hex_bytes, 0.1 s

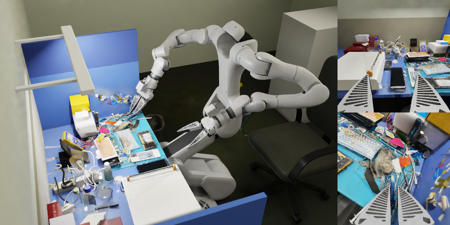R -212 1186 1741, -52 81 -28, -74 -25 63, 16. L 76 1066 1329, -86 39 -32, -34 1 94, 119. Camera 1228, 0 56 83, 100 0 0

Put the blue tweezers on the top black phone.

7F9803811800800800DB280080080080080080002C
